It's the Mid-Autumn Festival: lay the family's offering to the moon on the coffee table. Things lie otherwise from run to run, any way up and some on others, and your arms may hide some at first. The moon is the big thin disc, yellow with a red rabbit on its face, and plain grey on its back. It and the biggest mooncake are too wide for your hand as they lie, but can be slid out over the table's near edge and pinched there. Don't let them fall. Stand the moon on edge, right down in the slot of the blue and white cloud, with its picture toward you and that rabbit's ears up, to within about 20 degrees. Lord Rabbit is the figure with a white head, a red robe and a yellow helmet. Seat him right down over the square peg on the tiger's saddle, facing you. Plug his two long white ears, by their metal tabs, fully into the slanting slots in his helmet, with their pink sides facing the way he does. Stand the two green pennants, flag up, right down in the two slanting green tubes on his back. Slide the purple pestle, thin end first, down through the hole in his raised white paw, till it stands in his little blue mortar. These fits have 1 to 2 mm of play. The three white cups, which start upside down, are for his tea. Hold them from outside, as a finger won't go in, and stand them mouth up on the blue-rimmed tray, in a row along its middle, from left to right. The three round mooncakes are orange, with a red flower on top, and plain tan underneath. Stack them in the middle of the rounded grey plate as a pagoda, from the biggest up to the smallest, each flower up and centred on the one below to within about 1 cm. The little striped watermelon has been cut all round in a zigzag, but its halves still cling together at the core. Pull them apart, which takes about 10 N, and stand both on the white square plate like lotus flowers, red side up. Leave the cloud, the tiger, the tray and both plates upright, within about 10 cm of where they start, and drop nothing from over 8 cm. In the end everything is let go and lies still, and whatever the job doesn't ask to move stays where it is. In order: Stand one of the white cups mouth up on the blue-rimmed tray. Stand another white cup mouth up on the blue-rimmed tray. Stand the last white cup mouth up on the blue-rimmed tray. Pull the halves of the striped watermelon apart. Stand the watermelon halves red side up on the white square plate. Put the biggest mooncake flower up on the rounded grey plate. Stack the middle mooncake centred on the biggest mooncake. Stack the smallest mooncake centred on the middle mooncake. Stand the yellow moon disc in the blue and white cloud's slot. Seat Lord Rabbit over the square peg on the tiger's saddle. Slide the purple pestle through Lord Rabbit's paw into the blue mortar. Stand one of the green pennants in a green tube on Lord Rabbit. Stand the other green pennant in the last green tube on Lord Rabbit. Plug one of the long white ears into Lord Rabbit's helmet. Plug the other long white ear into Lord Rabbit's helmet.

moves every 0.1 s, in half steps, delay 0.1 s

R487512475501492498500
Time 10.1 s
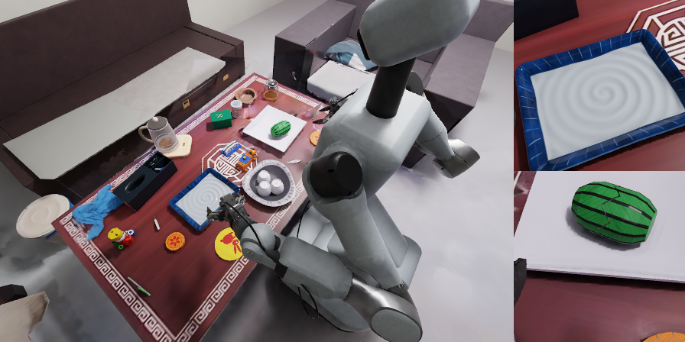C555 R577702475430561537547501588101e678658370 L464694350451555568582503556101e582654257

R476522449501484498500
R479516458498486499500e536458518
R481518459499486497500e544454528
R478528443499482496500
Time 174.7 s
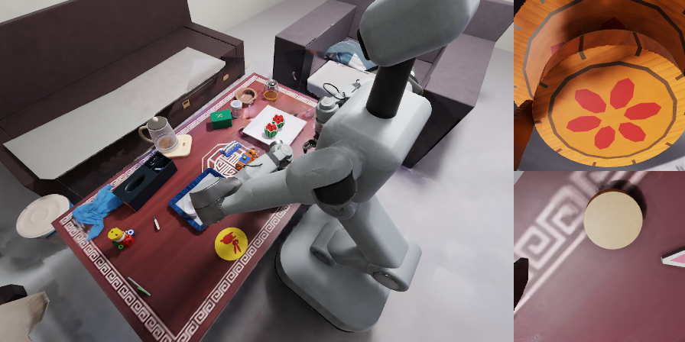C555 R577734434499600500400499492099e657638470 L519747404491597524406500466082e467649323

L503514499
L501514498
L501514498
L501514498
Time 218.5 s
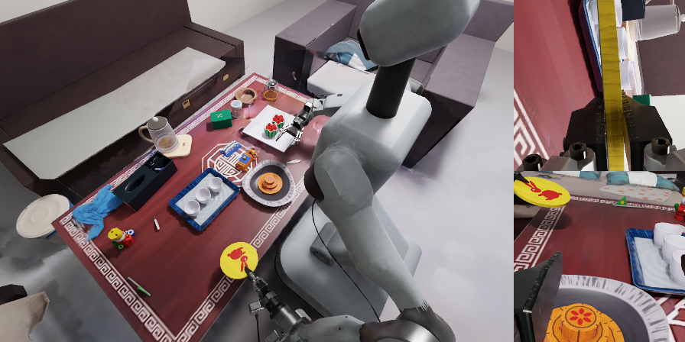C555 R530705428438510422422487561067e652660459 L488726298443524578497404527008e576628243

L462444568489530522492
L467448565492528520492
L470452564492528520492
L478466545493520515492
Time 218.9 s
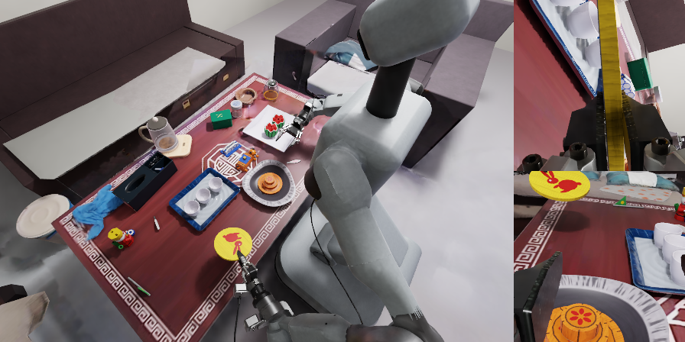C555 R530705428438510422422487561067e652660459 L481717310457524587517407534008e568625239

L479464548493520515492
L479464556491524516492
L479464548496520513492
L481466549496520513492
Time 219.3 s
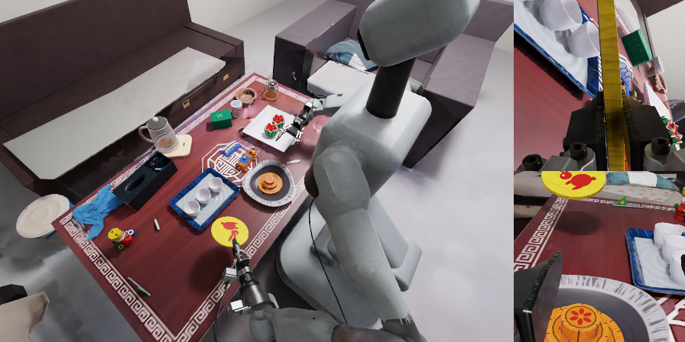C555 R530705428438510422422487561067e652660459 L477711319467526591530412536008e561624237

L480468557491524516492
L480466550495520515492
L482468551495520515492
L482470559491524516492
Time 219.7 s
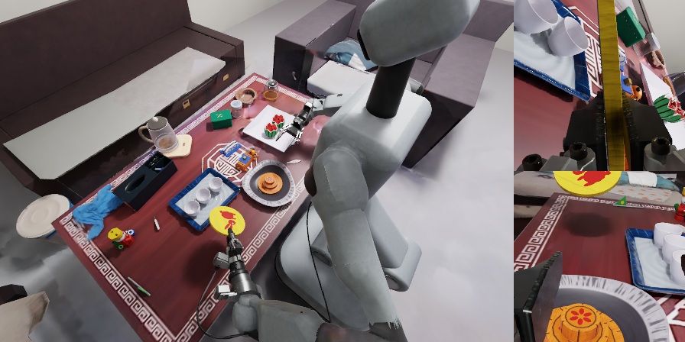C555 R530705428438510422422487561067e652660459 L474708328477530593543418537008e553623236

L482466553496520513492
L486468552496520513492
L484472560491524516492
L483468555495520515492
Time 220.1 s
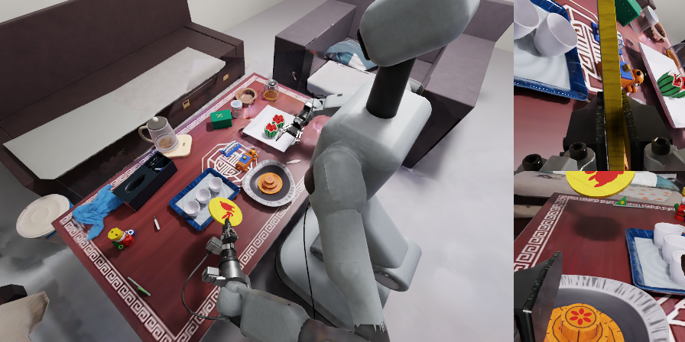C555 R530705428438510422422487561067e652660459 L470703338488534593557425535008e544622235

L487472555496520513492
L487476563491526516492
L487470557496522513492e436488505
L487472555496520513492e434486509
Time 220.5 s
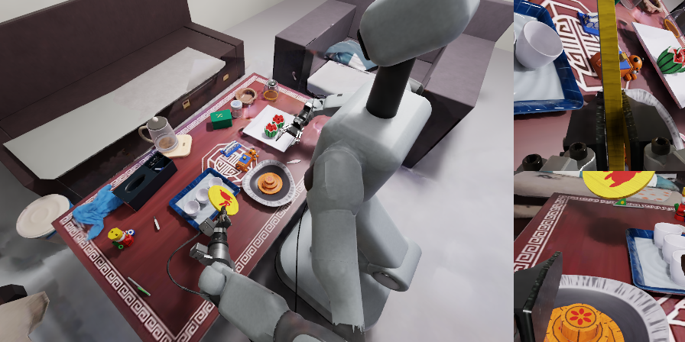C555 R530705428438510422422487561067e652660459 L466699349498538592568433529008e532621236

L488480559491524516492
L492476554494520513492
L491478556494520513492
L491482564491526516492
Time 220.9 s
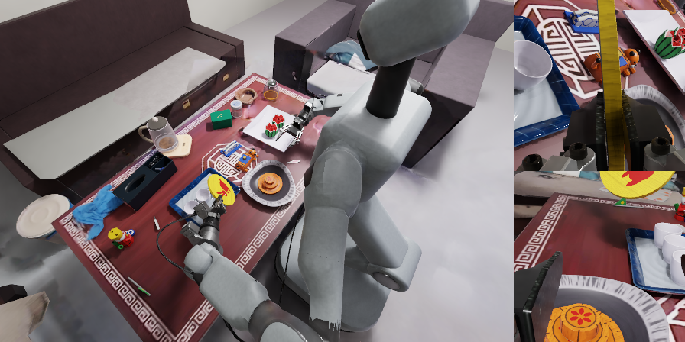C555 R530705428438510422422487561067e652660459 L464697358507545589578442524008e519618239

L491476556496522513492
L490480553494520513492
L489486562490524514492
L493482556494520513492e426470536
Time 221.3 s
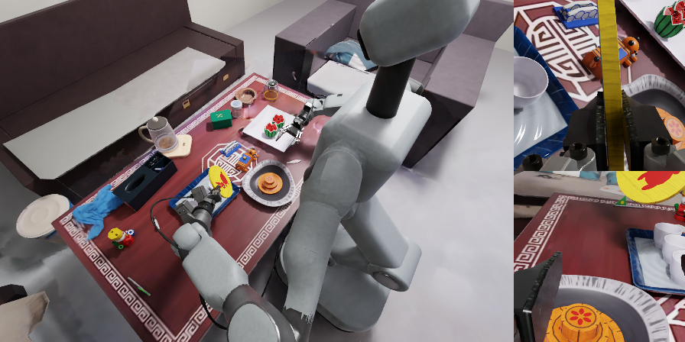C555 R530705428438510422422487561067e652660459 L461694370516552584586451514008e504615245

L492484554494520513492
L494490561490524514492
L493486556494520513492
L492486554494520513492
